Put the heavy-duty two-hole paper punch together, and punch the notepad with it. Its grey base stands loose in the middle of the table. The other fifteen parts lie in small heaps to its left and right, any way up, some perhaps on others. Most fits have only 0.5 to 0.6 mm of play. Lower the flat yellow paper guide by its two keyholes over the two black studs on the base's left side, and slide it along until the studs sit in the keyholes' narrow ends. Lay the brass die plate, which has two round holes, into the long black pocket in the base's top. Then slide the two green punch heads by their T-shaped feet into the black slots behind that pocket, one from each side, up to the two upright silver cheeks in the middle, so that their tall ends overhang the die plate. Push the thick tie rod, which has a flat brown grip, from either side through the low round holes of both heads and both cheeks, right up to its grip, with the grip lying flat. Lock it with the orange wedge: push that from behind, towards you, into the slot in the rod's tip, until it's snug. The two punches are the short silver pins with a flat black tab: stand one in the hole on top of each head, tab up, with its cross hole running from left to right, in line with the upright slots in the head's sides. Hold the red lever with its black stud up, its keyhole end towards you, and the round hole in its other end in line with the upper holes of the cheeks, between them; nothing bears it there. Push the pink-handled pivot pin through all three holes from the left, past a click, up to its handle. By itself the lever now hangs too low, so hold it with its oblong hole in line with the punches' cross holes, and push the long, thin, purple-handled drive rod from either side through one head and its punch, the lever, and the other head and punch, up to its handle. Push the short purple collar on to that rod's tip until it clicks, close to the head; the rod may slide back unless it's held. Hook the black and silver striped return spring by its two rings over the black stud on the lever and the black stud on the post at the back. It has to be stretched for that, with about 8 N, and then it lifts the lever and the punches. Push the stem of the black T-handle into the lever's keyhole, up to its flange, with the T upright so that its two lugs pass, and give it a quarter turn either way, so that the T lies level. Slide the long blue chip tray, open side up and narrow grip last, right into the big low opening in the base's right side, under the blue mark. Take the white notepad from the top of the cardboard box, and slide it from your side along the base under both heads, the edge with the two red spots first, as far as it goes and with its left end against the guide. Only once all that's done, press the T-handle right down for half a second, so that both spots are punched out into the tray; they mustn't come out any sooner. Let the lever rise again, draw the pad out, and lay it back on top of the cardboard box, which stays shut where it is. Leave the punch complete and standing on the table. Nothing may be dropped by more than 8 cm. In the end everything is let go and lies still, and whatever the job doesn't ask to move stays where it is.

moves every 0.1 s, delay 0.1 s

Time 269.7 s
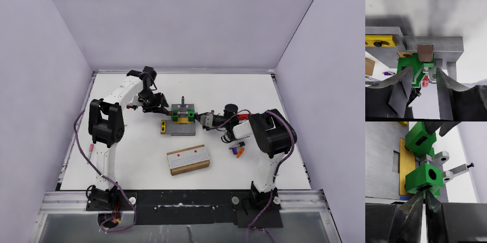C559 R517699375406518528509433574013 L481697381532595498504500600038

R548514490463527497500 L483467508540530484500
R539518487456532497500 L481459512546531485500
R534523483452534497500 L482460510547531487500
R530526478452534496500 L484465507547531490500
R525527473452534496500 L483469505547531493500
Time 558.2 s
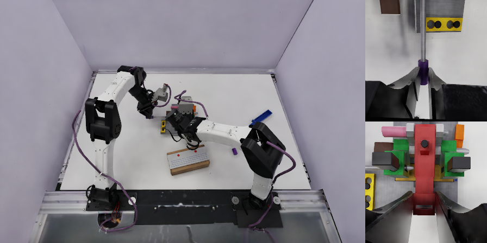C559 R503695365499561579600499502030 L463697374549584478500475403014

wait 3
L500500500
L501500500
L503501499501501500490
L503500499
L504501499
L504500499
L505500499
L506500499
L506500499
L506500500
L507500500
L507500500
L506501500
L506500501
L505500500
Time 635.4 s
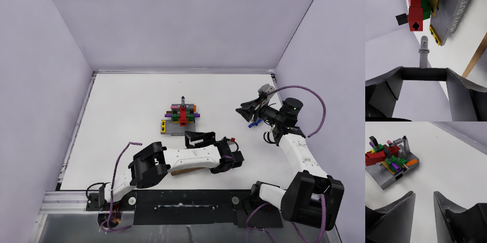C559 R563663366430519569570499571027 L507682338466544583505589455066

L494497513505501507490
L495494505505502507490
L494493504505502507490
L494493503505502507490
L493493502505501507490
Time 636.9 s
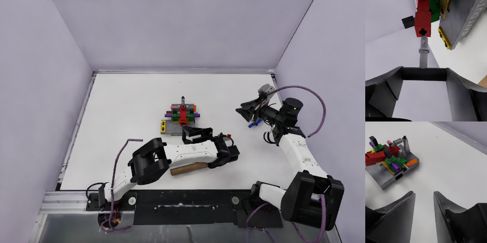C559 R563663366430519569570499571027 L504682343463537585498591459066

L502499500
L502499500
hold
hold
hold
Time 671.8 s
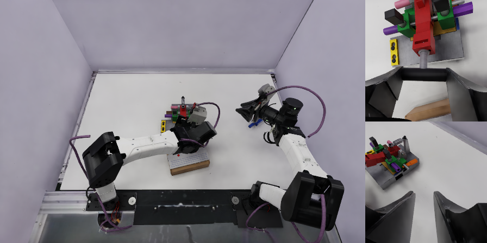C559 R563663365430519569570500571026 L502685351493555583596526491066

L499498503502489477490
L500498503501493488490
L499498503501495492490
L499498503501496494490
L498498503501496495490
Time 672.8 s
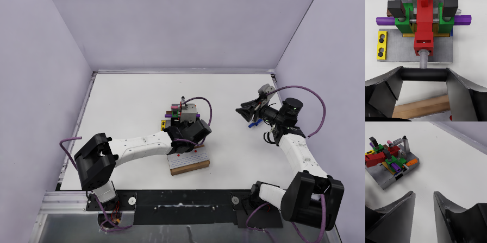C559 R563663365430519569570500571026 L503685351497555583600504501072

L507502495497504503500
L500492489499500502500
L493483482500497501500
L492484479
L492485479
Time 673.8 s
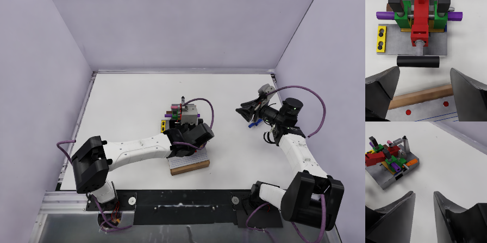C559 R563663365430519569570500571026 L504681346499555583600501501081

L493495489499499503500
L492495492500499503500
L492495492500499503500
L493494493500499503500
L493495493500499503500
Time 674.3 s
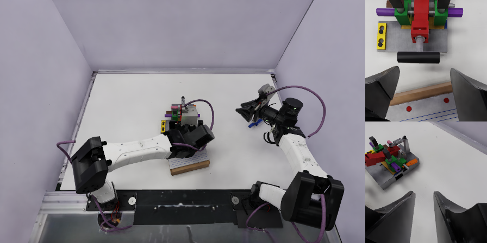C559 R563663365430519569570500571026 L504681344498556583600501501081

L494495494500499503500
L495497496
L496498498
L498500499
hold
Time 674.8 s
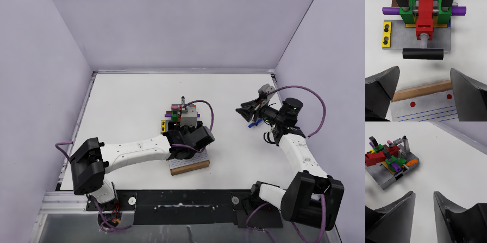C559 R563663365430519569570500571026 L503680343496555583600504502081

hold
hold
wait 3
R503505505490511502505 L491489505489506497500
R507510509481522504505 L482477508479511493500
R514518510474534505500 L467468516475520485500
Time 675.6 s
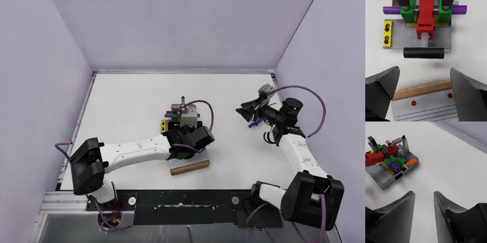C559 R563664366433521571573502569029 L502679343498558581600503501081

R520519509472540504500 L454464522476527478500
R527527509471545503500 L446469521489536476500
R532535509470548501500 L447479519500544475500
R534536508474550500500 L449490517515547480500
R535534506477551498500 L452488519528548482500
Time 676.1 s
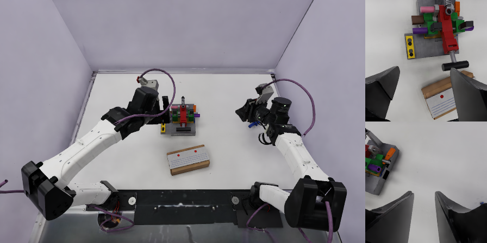C559 R567674368464545582593521529031 L475663355528566570596475486081

R537528504483553495500 L454489516539546488500
R538521504488554493500 L456484513546544493500
R539516504495554489500 L459490511548540498500
R539514503499555487500 L461497509547535502500
R538510505507554485500 L471497504540528506500
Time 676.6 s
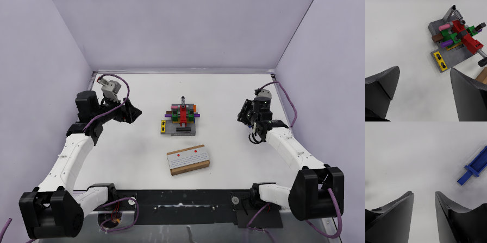C559 R575686368511563577595515473031 L446664363555536575583475450081

R537504507513553483500 L478497501533521508500
R537507502517548479500 L493493497524516507500
R535509497519544476500 L501494495517513505500
R528510499520534478500 L506501494509511503500
R522514500518527482500 L506506494505509501500
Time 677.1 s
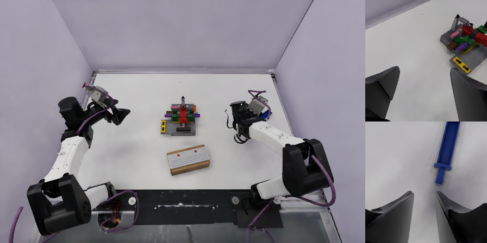C559 R582695369559552562573500431031 L437661366564517575576498436081

R528512499513519487500 L504509494503508500500
R535507500509515491500 L504510494502507500500
R530500498507511494500 L503510494500506500500
R523497498505508494500 L503508496500504499500
R512497497502505494500 L502503497
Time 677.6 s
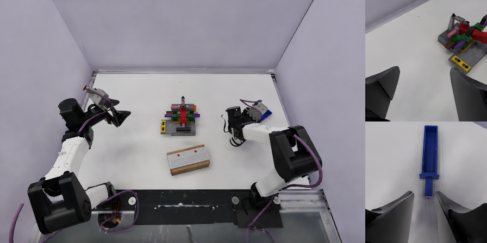C559 R590700369573539556560502420031 L438662365568515572573502431081

R507499495500504494500 L501502498
R507500494499504494500
R507501494498504494500
R506501495499503495500
R504500496499502497500
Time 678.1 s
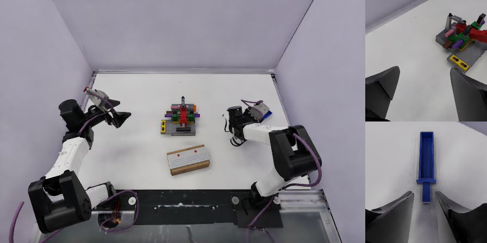C559 R592700369576536554557501418031 L439663364569514571571502430081

R502499497
hold
hold
hold
hold
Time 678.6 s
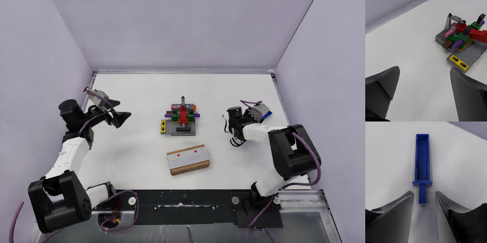C559 R593700369578535552556500417031 L439663364569514571571502430081

R502509504500498500500
R503515507
R504517508500497499500
R504517511
R505513511502498501500
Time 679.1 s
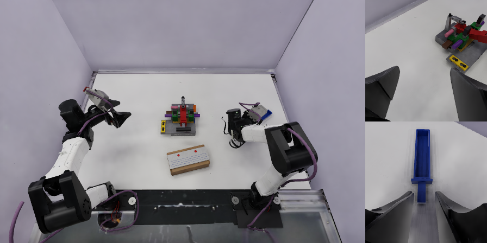C559 R593704369578534553558496418031 L439663364569514571571501430081

R506510512503499503500
R503507511503499503500
R502507510502498503500
R501509509502498503500
R503511508501498503500
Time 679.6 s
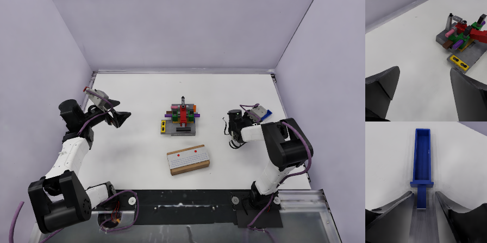C559 R595707370578532553557497418031 L439663365569514571572501430081

R504512508501498503500
R503511508501498504500
R501507508502498504500
R499505507502497504500
R499503506502497503500
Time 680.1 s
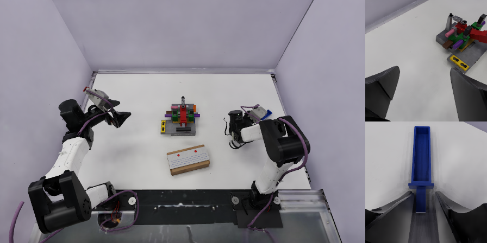C559 R596709371578532553557497418031 L439663365569514571572501430081

R499504506501497503500
R499503506501498503500
R499504506501498503500
R499503505500498503500
R499502504
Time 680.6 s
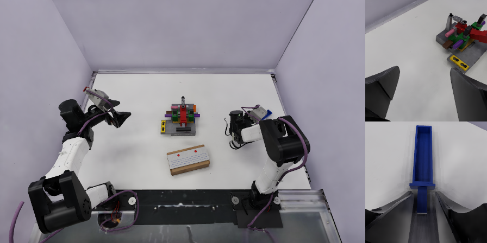C559 R596710372577533554558498418031 L439663365569514571572501430081

R499500503
R499499503
R499498502
R500498501
R500498501
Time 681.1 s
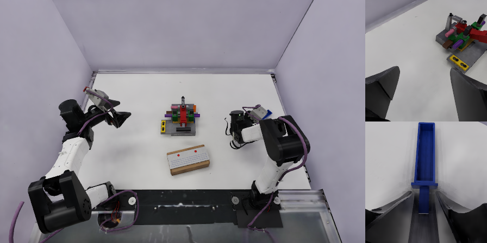C559 R596711372576535555559499419031 L439663365569514571572501430081

R500497501
R500498501
R500498501
R500498501
R500498501
R500498501
R500498501
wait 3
R500500499500501500469
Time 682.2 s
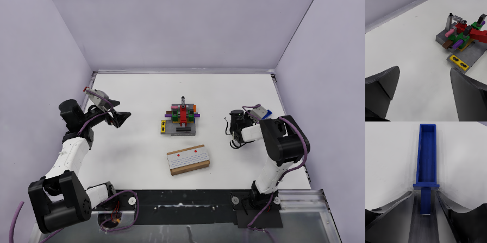C559 R596710373576535555559499419031 L439663365569514571572501430081

R500500499500501500469
R501500499500501500479
R501500499500501500487
R501500499500501500487
R500500499500501500487
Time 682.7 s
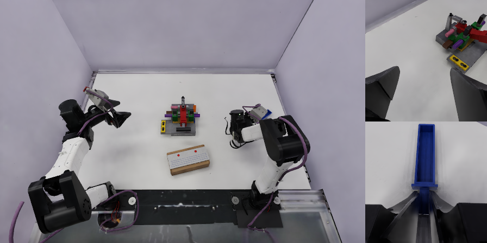C559 R596710373576535555559499419013 L439663365569514571572501430081

hold
hold
hold
hold
R501483497499500499490
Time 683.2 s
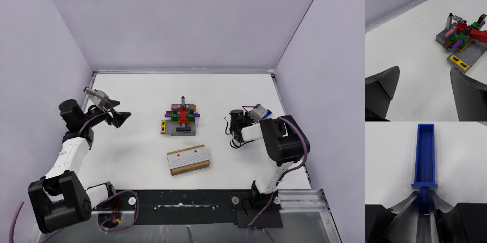C559 R596710373576535555558499419013 L439663365569514571572501430081

R501466495497500499490
R498458493488493499490
R493454495481486499490
R488461494470478499490
R484473490459471498490
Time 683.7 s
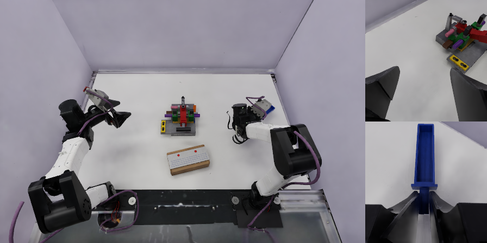C559 R595697373574537555562494421013 L439663365569514571572501430081

R483478487454467498490
R482478485454464499490
R481484484453463501490
R480490485453461502490
R478490485455460504490
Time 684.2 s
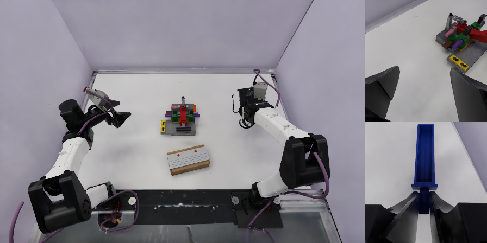C559 R591683372557561556582465455014 L439663365569514571572501430081

R477491485456458506490
R476493484459457508490
R475491484462456510490
R473492485465455513490
R471493486467454516490
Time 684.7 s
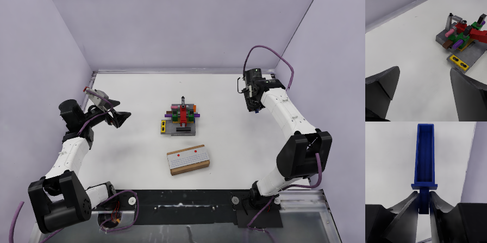C559 R585673371532584544592461509014 L439663365569514571572501430081

R470496488471453519490
R469499487473453521490
R467502488478453524490
R465503490481453527490
R463508492486453531490
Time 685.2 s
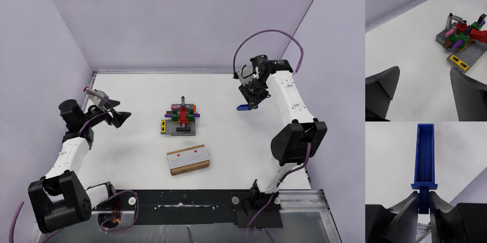C559 R579669371500597525580485558014 L439663365569514571572501430081

R462509495490454534490
R460518495493456538490
R459524495496458541490
R458528501503460544490
R457529506509463547490
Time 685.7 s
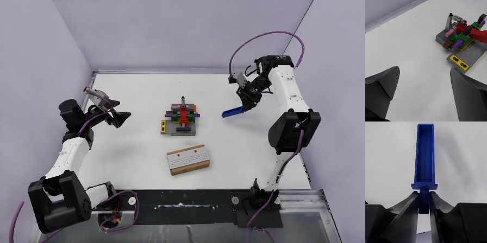C559 R571674371463593505545513588014 L439663365569514571572501430081

R457533508515468549490
R457534511519473551490
R459537512523480551490
R462536515526485551490
R468536512523492545490
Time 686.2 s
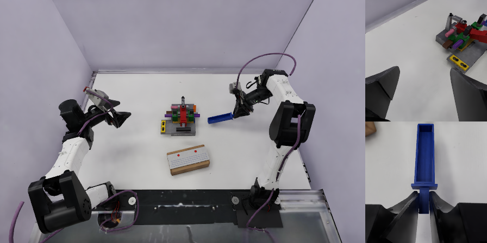C559 R563691371426567494506516598014 L439663365569514571572501430081

R474534511520497538490
R479529509515500529490
R484524509512502522490
R483517508508503517490
R480513505504503513490
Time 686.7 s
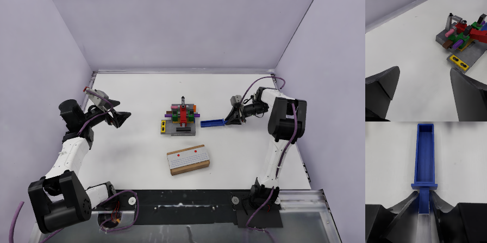C559 R557707372411545496496502600014 L439663365569514571572501430081

R483507503502502511490
R487505501500502509490
R489503500499501508490
R490503498498502508490
R490503497498501508490
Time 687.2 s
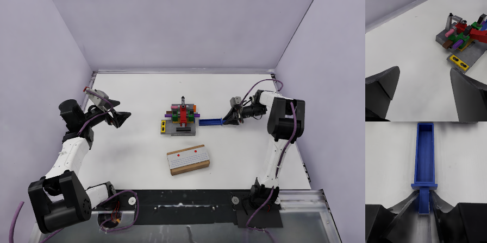C559 R556709374409541499498498600014 L439663365569514571572501430081

R490503497498501508490
R491502497498501507490
R493501497498501505490
R495498498499501503490
R498497499
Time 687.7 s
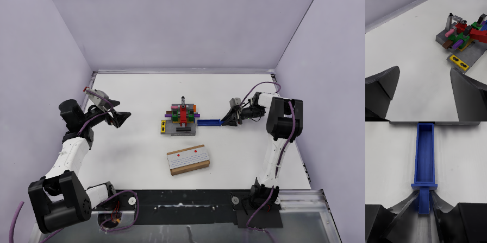C559 R554710374407537499499500600014 L439663365569514571572501430081

R499496500
R500496500
R500496500
R500496500
R500496500
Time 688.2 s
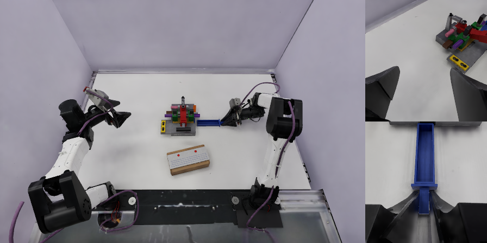C559 R553710373407536499499500600014 L439663365569514571572501430081

R500497501
R500497501
R500497501
R500497501
R500497501
R500497501
R500497501
R500497501
R500497501
R500497501
R498495501
R495493501501500499490
R495494501
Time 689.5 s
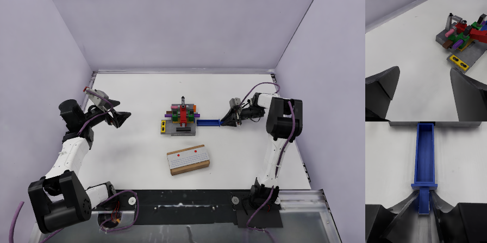C559 R553710373407536499500501600014 L439663365569514571572501430081

R495494501
R496496502
R498498502
R498499501
R498498501
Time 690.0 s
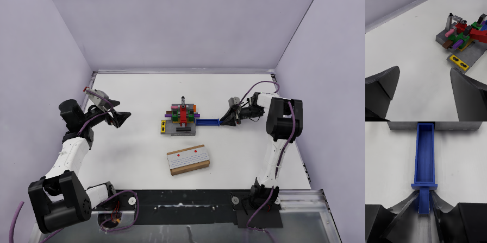C559 R552709373407536499500501600014 L439663365569514571572501430081

R498498501
R498498501
R499498501
hold
hold
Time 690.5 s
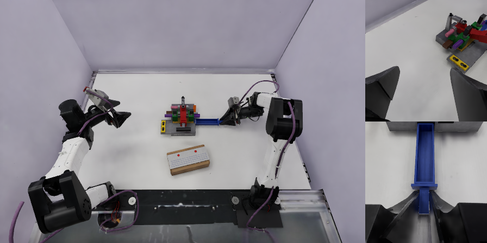C559 R551708374407536500500500600014 L439663365569514571572501430081

R500501500
R499501499
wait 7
R499500500
hold
hold
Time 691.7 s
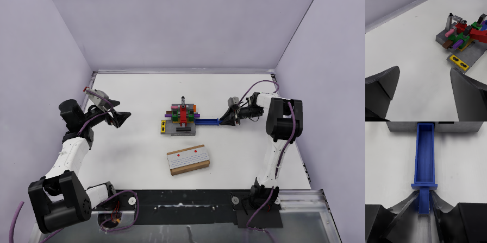C559 R551709374407536500500500600014 L439663365569514571572501430081

hold
R500501500
hold
R499501500
hold
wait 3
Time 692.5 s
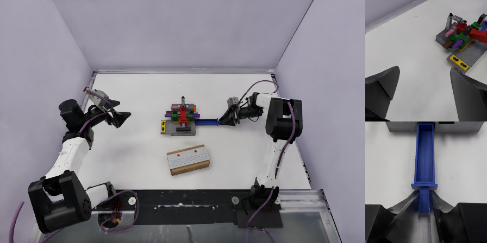C559 R551709374407537500500500600014 L439663365569514571572501430081

R499500500
hold
hold
hold
R499499500
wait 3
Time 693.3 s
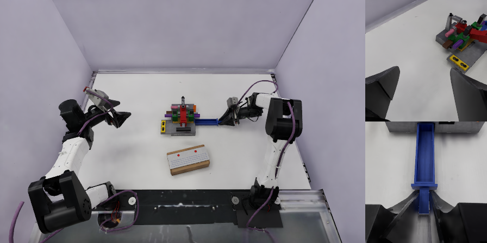C559 R550709373407537500500500600014 L439663365569514571572501430081

R499500500
hold
R499500500
R499500500
hold
hold
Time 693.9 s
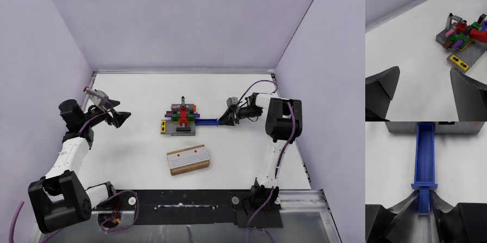C559 R550709374407537500500500600014 L439663365569514571572501430081

R499500500
hold
R499501500
hold
hold
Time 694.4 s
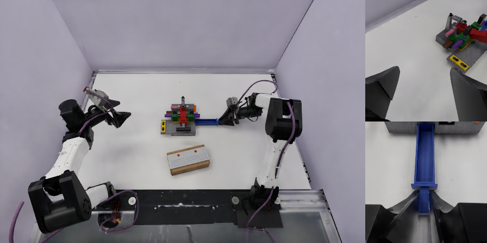C559 R550709374407537500500500600014 L439663365569514571572501430081

R499501500
hold
R499502500
hold
R500502500
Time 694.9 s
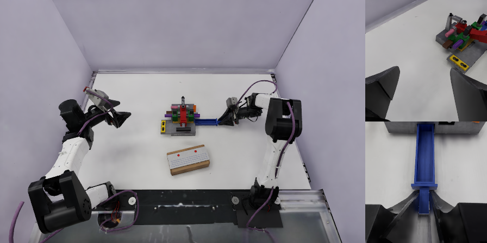C559 R550709374407537500500500600014 L439663365569514571572501430081

R500502500
R500502500
R500502500
R498502500
R496502500
R495501500
R494501500
R495500500
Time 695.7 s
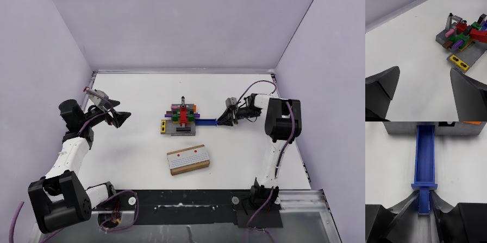C559 R548709374407536500500500600014 L439663365569514571572501430081

R495500500
R497499500
hold
hold
hold
